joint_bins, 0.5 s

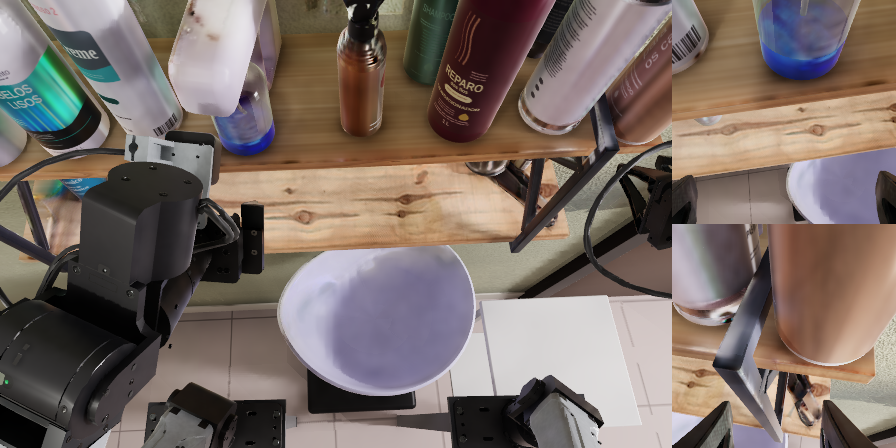R joints -40 58 72 -60 -43 -34, 258 -297 324, 83 19 -52, 22 -98 -1, 45. L joints -24 52 80 -71 -15 -12, 217 179 334, 75 -5 -66, -9 -100 -2, 91. Camera 12 50 783, 38 -1 -93, -2 -100 0

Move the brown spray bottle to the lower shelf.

181 98 111 138 153 159 118 84 129 115 153 87 107 233
